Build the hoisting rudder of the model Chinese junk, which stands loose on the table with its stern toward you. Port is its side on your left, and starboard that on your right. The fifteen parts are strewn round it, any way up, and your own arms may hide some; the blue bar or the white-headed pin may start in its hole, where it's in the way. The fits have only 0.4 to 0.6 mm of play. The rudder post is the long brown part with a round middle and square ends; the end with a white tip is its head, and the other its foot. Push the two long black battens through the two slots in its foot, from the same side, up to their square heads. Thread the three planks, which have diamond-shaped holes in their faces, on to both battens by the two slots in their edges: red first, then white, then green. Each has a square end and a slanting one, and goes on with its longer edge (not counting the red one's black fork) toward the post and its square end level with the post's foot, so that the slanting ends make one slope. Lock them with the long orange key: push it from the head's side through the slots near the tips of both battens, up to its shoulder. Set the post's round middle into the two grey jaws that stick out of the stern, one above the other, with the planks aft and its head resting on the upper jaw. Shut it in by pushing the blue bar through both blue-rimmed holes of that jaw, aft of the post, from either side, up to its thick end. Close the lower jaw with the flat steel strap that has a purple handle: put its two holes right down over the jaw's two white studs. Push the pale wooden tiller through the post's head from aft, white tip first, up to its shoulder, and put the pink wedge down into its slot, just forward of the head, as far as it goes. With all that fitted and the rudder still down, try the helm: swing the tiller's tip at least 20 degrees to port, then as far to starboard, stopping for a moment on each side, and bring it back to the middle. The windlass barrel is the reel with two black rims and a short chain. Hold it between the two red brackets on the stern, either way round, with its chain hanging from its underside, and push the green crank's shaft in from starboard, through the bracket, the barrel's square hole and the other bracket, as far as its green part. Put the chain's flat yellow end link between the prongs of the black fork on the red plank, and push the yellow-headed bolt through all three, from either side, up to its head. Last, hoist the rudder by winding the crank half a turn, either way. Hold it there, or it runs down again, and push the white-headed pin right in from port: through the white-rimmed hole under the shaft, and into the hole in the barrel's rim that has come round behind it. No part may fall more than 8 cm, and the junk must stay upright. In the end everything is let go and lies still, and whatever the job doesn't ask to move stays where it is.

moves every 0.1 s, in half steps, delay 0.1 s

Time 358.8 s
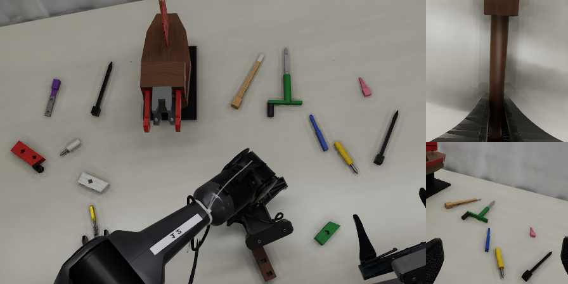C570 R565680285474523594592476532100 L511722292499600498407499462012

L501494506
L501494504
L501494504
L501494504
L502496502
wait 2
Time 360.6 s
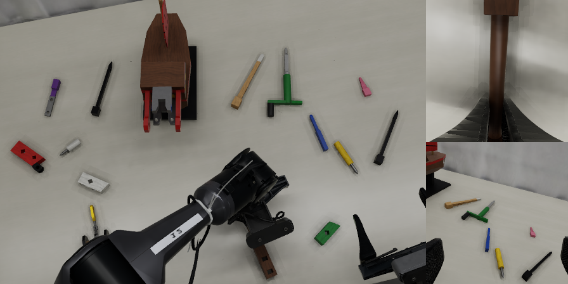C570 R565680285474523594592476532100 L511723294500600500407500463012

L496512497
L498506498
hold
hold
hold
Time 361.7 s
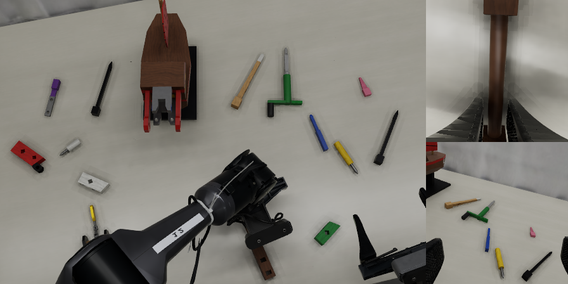C570 R565680285474523594592476532100 L511724293499600499407499463018

hold
hold
hold
L500488500
L500476500500502498500
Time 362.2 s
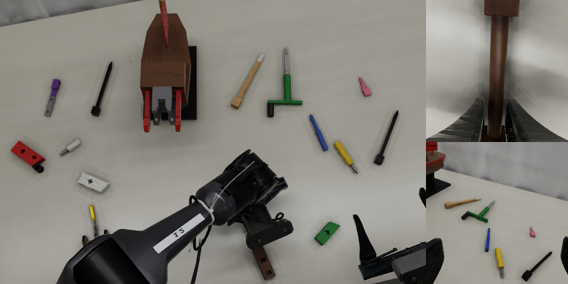C570 R565680285474523594592476532100 L511724293499600499407498462018

L497450508503500494500
L494426515507500491500
L489396537514488484500
L482380556521478477500
L478376574524462473500
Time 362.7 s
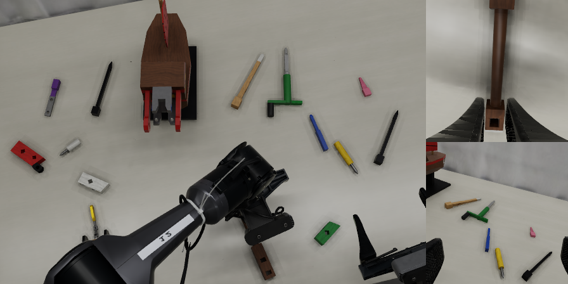C570 R565680285474523594592476532100 L510710297505600505409506459018

L475376581524452471500
L468382587522440469500
L460386589521432466500
L441398591516424468500
L428406589512418467500
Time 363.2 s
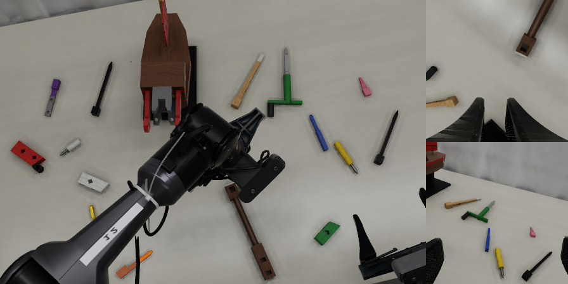C570 R565680285474523594592476532100 L501686316518595525442531425018

L410422585510416469500
L396434581508414471500
L385450574504414470500
L380460571504412470500
L375474562502412472500
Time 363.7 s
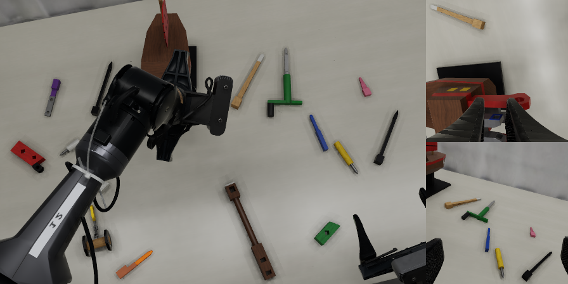C570 R565680285474523594592476532100 L481677330515592536495537407018

L374484556502414472500
L373500548500414472500
L373512542498414471500
L382530539498414469500
L390542538498416467500
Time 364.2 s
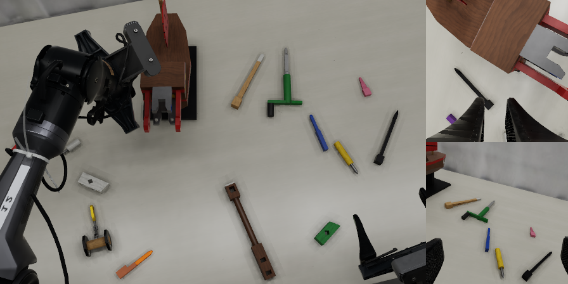C570 R565680285474523594592476532100 L454678339506591540556530423018

L410570542497418463500
L425590547495420459500
L451610548497428459500
L467620550497438461500
L484614544498454469500
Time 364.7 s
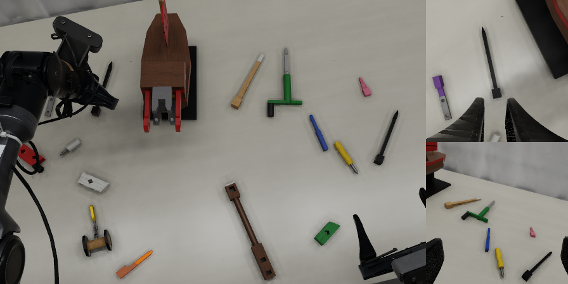C570 R565680285474523594592476532100 L438697346506592539592510463018

L493604539499466478500
L498580528500478486500
L499558522501486492500
L496530516503492494500
L496508514504494497500
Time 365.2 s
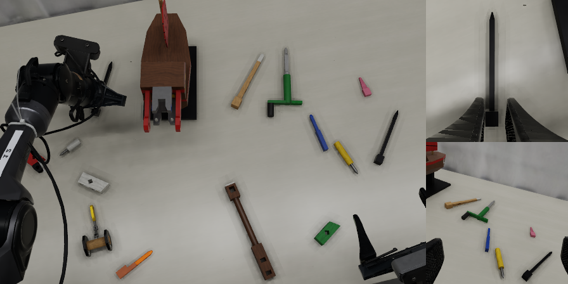C570 R565680285474523594592476532100 L438715350508593535597501476018

L496496514506496497500
L496492512506496497500
L496492512506496497500
L496492512506496497500
L497494510506498499500
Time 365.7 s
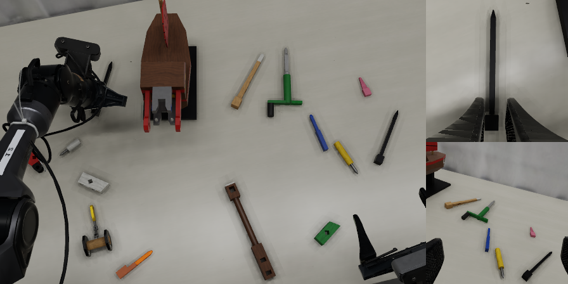C570 R565680285474523594592476532100 L438715351508593536597500477018

L497494506
L500496502
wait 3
L502510502
L501524508
L503532510
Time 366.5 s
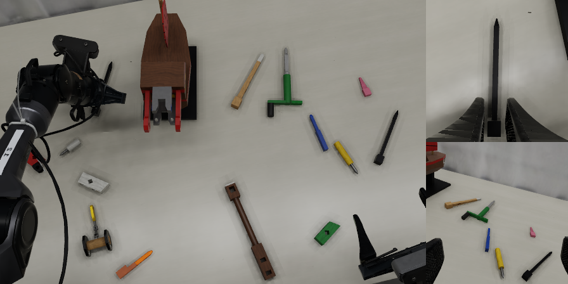C570 R565680285474523594592476532100 L438715352508592539598501478018

L503536510
L505530511
L505516511
L504512513
L504514513
